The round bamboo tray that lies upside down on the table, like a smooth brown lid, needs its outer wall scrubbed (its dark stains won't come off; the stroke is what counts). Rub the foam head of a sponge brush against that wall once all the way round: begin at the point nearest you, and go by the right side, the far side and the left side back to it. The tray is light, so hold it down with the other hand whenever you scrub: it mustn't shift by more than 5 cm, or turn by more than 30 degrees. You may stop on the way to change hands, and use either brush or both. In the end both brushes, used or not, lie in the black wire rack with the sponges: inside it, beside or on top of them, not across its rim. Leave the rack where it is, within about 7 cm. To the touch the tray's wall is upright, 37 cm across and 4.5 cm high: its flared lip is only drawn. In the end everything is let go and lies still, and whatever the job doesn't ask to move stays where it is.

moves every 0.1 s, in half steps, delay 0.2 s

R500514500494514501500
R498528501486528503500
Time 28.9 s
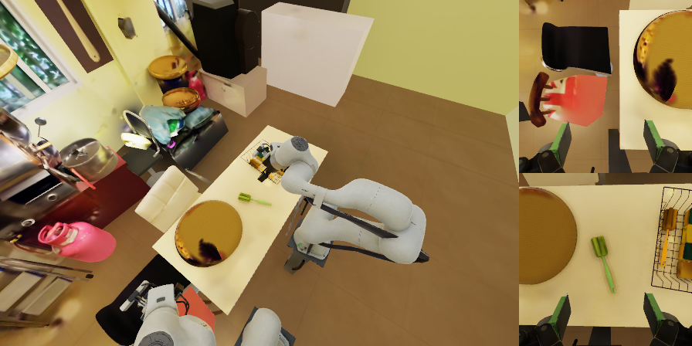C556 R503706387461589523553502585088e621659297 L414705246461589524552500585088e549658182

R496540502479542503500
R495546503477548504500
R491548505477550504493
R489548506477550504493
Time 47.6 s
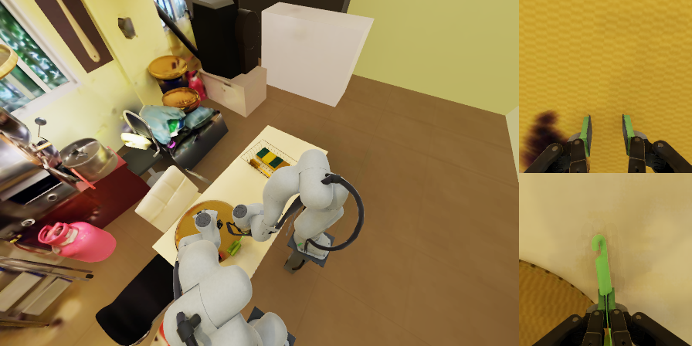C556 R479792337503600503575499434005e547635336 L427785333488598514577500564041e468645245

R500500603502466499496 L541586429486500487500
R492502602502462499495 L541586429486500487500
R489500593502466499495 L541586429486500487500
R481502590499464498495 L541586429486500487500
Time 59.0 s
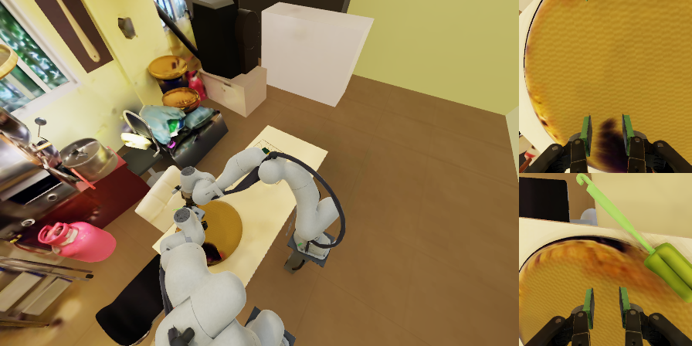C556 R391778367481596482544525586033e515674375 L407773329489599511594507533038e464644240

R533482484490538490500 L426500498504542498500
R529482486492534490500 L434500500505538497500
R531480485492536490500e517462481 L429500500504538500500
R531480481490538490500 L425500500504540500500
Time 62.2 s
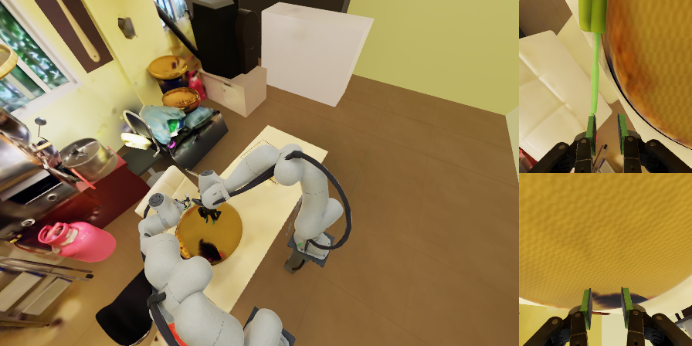C556 R424774345491591459597499477038e530651363 L368780367488596526545528416029e436679255

R494482497 L508500532503518501500
R495486496 L509500529501516502500
R497492495 L509500529501516502500
R498500496 L510500531502516504500
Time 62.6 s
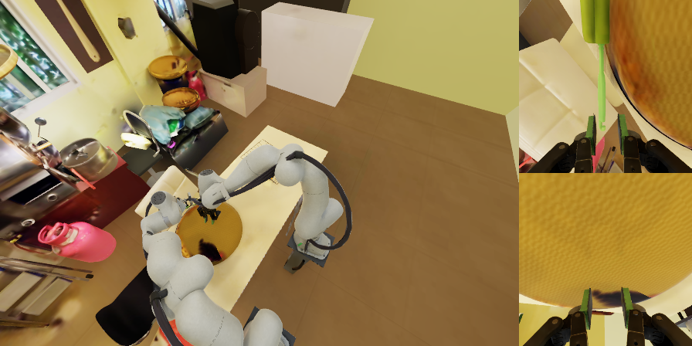C556 R423771345490591461597500475038e531650362 L369780371489596527539529413029e436682257

R499502498 L507498526503514501500
R499504498 L505498518503512501500
R498504501 L502496512503510501500
R498504501 L501496511502508499500
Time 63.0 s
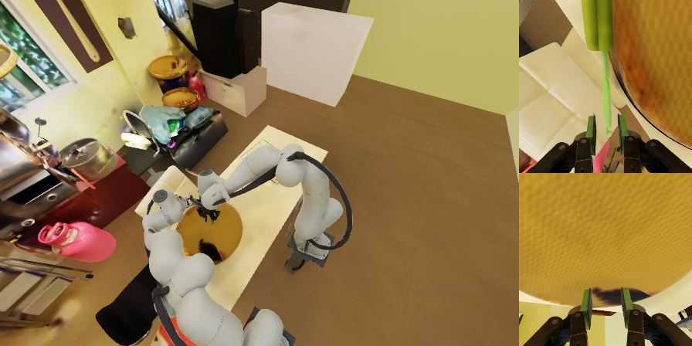C556 R423771344490592461597500475038e531649361 L370781373489596527536529411029e437683258

R498504501 L503496510502508499500
R498504501 L503496510502508499500
R498504501 L505498509504506498500
R496502502 L504498507
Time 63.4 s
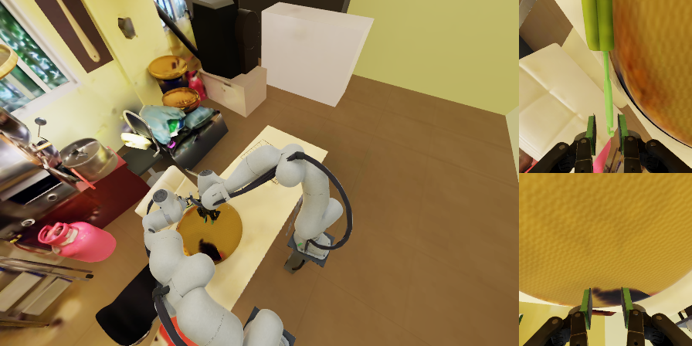C556 R423771344490592461597500475038e531649361 L370780374489596527534530411029e436684259

R496502502
hold
hold
R497502499
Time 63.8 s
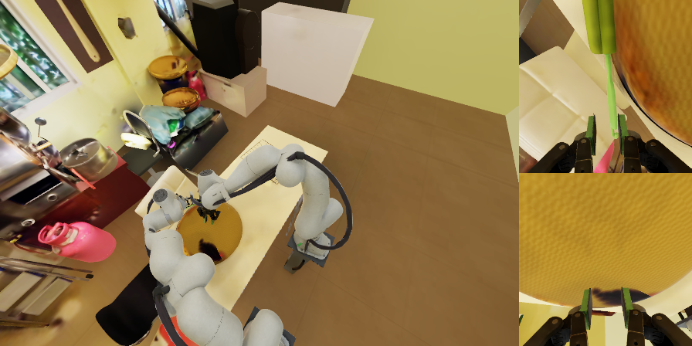C556 R423771345490592461597500475038e531649362 L370780375489595528532530410029e436685259

R496502497
R497502499
L504500500
hold
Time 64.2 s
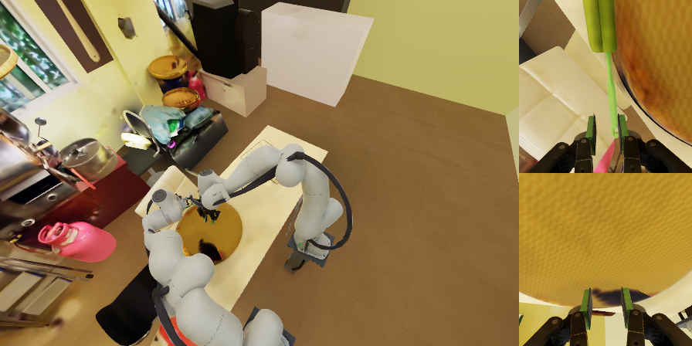C556 R423771345490592461597500475038e531649361 L370780375490595529533531411029e436685258

hold
hold
hold
hold
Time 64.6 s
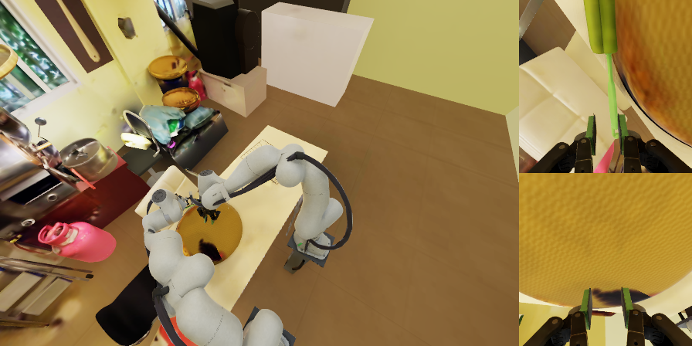C556 R423771345490592461597500475038e531649362 L370780375490595529533531411029e436685258

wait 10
R499522498 L497506499493496499500
R499546498 L496516497487492498500
R500558500 L494524497484490495500
R500562500 L489526504481486494500
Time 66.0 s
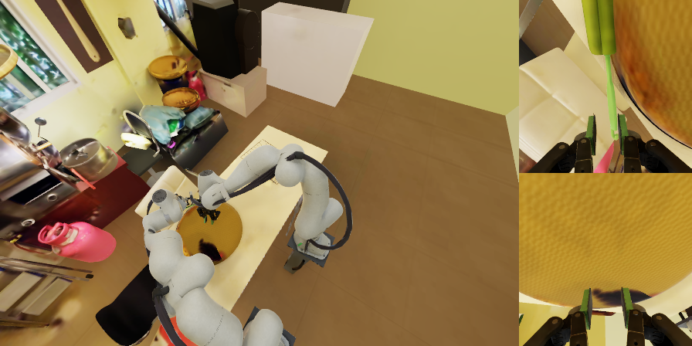C556 R423772344490591461597500475038e530650362 L371781374491596528533529410029e436685259

R501552502 L483530511486486496500
R503540505 L482536517493488499500
R502526508 L481538520496490500500
R503518510507496501500 L483536514498490501500
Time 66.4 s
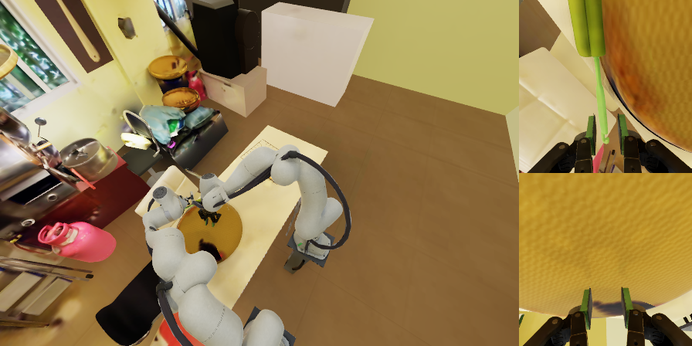C556 R423780343490590458597499474038e527654365 L371784373493598520535521409029e437688261

R501516511507496501500 L482528512498492501500
R501516511507496501500 L483522511498492501500
R503518510507496501500 L483516511499492503500
R505518509506496499500 L485514510497492504500
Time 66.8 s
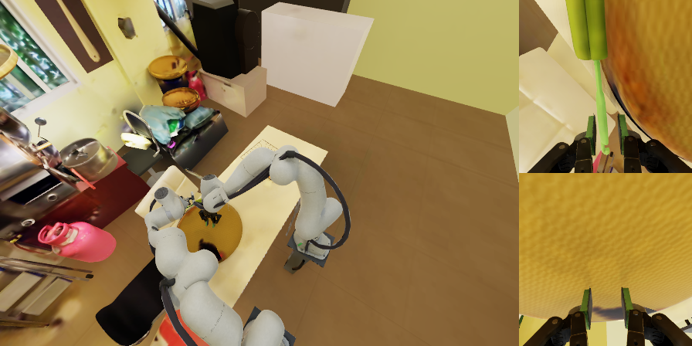C556 R423783343489590458597499474038e526655366 L371789374494598520537521409029e437693264

R507518508506496499500 L485514510497494504500
R507516508509496500500 L486514512497494504500
R507516508509496500500 L485514510497494504500
R509516509509496500500 L485514510497494504500
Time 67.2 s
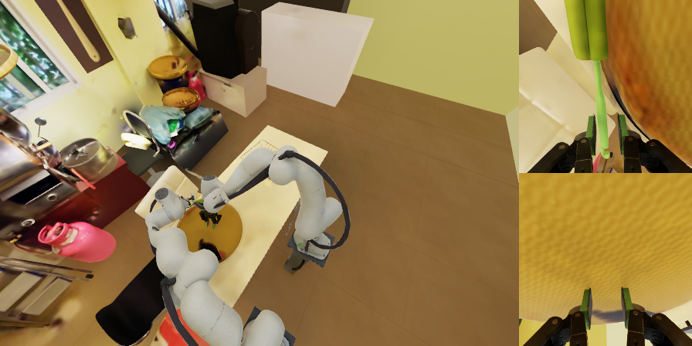C556 R423784343490590457597499474038e526656367 L371790374494598520537521409029e437694264

R513516507509498500500 L484514509497494504500
R516518507507498501500 L484512509499494503500
R520522507506498499500 L484512509499494503500
R526526506506496499500 L484512509497494504500
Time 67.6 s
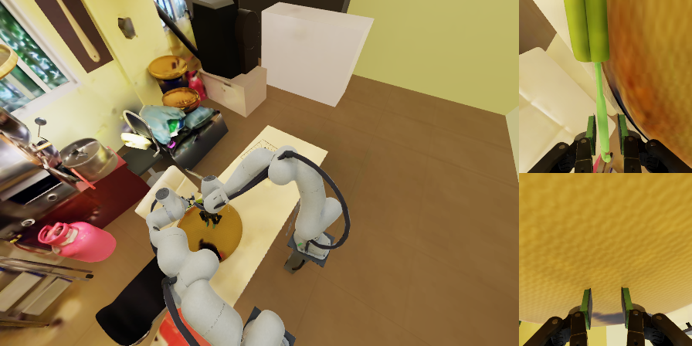C556 R423785343489590458597499474038e525656367 L371792375494598520537521409029e437695265

R528530505506496499500 L485510510497494504500
R532534505508496498500 L487510509497494504500
R537538505508498498500 L487510509497494504500
R541544505508498498500 L486510508497494504500
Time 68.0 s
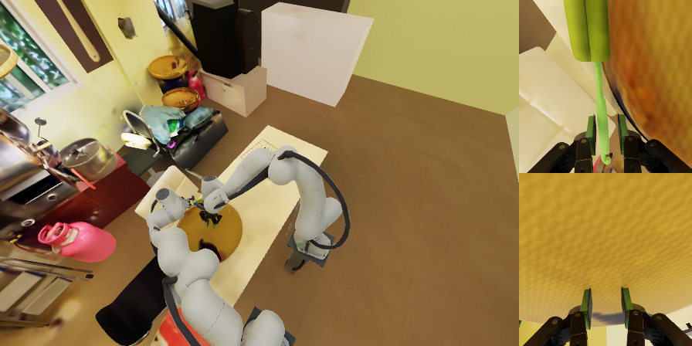C556 R423785343489590458597500474038e525656367 L370793375494598520537521410029e437697265

R541546505508498498500 L485510506497494504500
R541546505506498499500 L485508506497494504500
R543546504506498499500 L487506505497494504500
R543546504506498499500 L488506507497494504500
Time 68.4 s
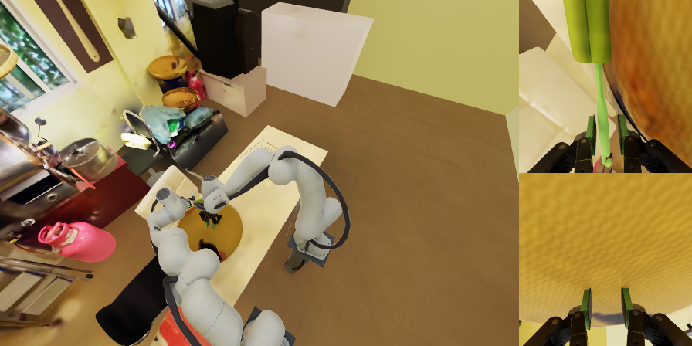C556 R423785343489590458597500474038e525656367 L370793375494598520537521410029e437697265

R543546504505496497500 L488504507497494504500
R543546504507496496500 L488504507499494503500
R543546504507496496500e498502501 L489500506
R543546504507496496500 L492500502
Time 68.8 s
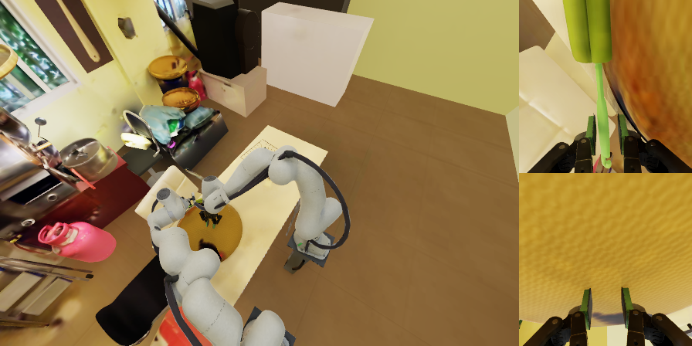C556 R423785343488590458597500474038e525656367 L370794375493598519538520410029e438698266

R543546504507496496500 L492498498
R543546504507496496500 L494496497
R543546504507496496500 L496496497
R543546504507496496500
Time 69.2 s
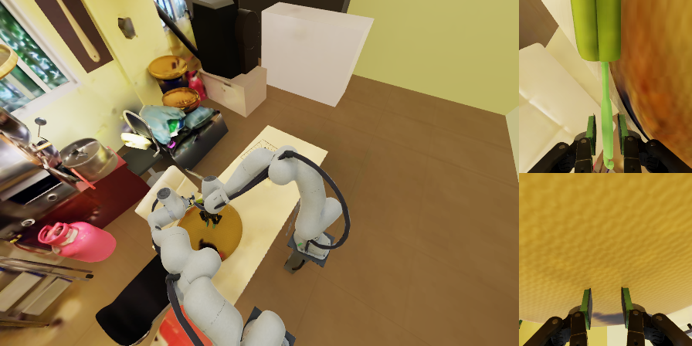C556 R423785343488590458597500474038e525656367 L369794376492598519540521411029e438700267

R543546504507496496500
R543546504507496496500
R543546504507496496500
R543546504507496496500
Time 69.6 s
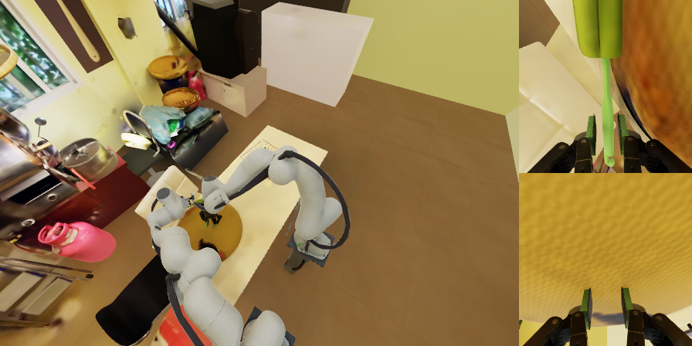C556 R423785343488590458597500474038e525656367 L368794376492598519540521411029e438700267

R543546504507496496500
R543546504507496496500
R543546504507496496500
R543546504507496496500 L504500498
R543546504507496496500 L504500498
R543546504507496496500 L504500498
R543546504507496496500 L504500498
R543546504507496496500 L504500498
R543546504507496496500 L504500498
R543546504507496496500
R543546504507496496500
R543546504507496496500
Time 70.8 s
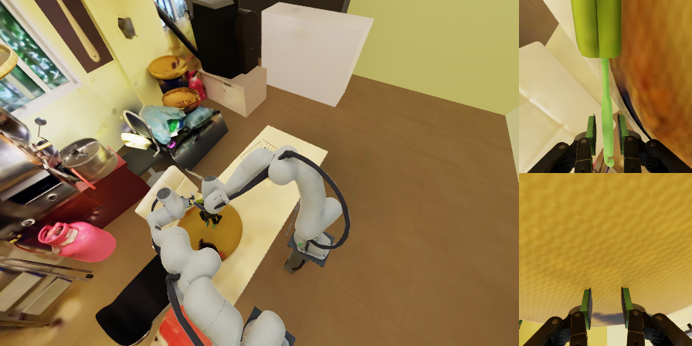C556 R423785343488590458597500474038e525656367 L369794376492598519539521410029e438700267

R543546504507496496500
R543546504507496496500
R543546504507496496500 L499500498
R543546504507496496500 L500504500
R543546504507496496500 L500502500
R543546504507496496500
R543546504507496496500
R543546504507496496500
R543546504507496496500 L498500501500500500471
R543546504507496496500 L498500501500500500471
R543546504507496496500 L498500501500500500473
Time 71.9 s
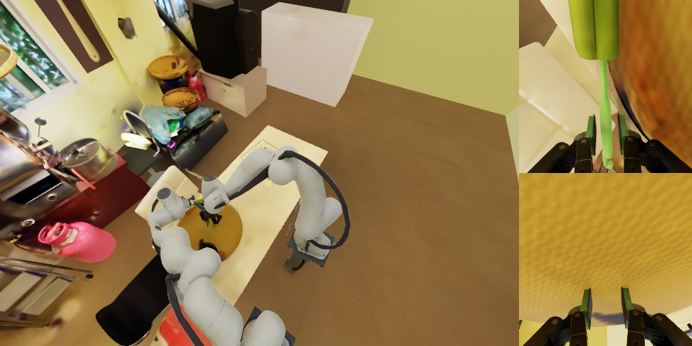C556 R423785343488590458597500474038e525656367 L369795376492598519539520410029e438700267

R543546504507496496500 L498500501500500500488
R543546504507496496500
R543546504507496496500
R543546504507496496500
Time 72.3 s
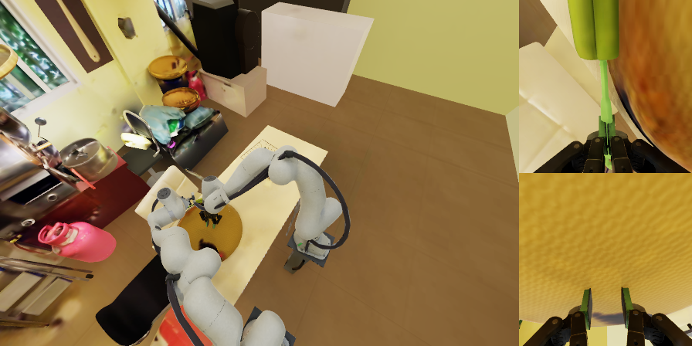C556 R423785343488590458597500474038e525656367 L369795376492598519539520410004e438700267

R543546504507496496500
R543546504507496496500
R543546504507496496500
R543546504507496496500
R548552504507496496500 L497496511501506502497
R552558503507496496500 L496490518503512505497
R557562503507496496500 L495486523506522511497
R560568501507496496500 L495486528508530514497
R561568503507496496500 L496492523506526511497
R561568503505496497500 L500494516506526511497
R560568501504496495500 L500496516506528511497
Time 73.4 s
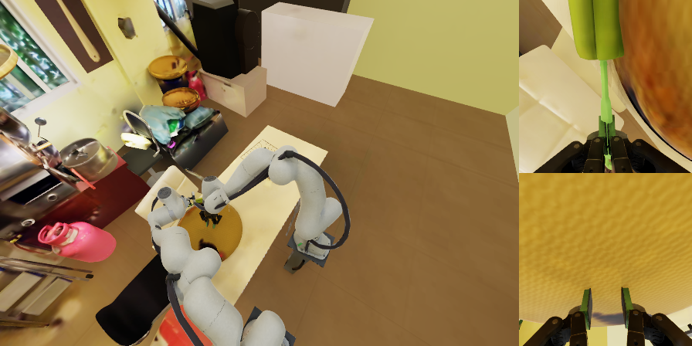C556 R423785343488590458597501474038e525656367 L368793379489597522531524408004e438700267

R560568501504496495500 L502498512506526511497
R560568501504496495500 L504498511506528511497
R560570501504496495500 L503498510506532511497
R560568501504496495500 L503498505505528509497
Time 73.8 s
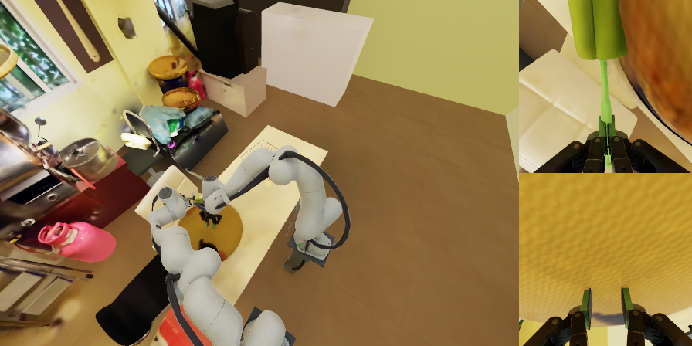C556 R423785343488590459597501474038e526656367 L367791382486596526520528406004e438700267

R560570501504496495500 L504500498501520506497
R560570501504496495500 L503504494500514504497
R560570501504496495500 L504504491499510503497
R560570501504496495500 L506504490498510501497
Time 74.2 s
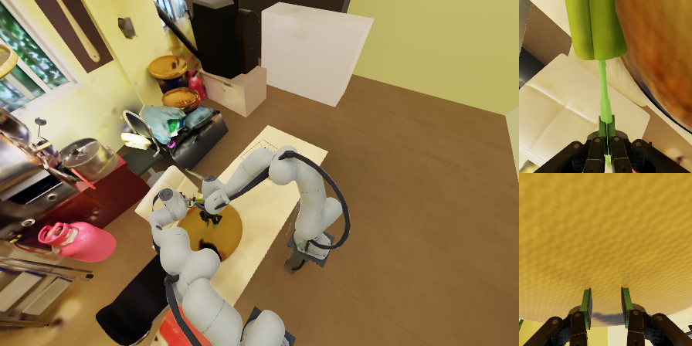C556 R423785343487590459597502474038e526656367 L367790384485594530511532406004e437700266

R560570501504496495500 L505504488498510501497
R560570501504496495500 L505504488498508501497
R560570501504496495500 L505504488496506502497
R560570501504496495500 L506502490
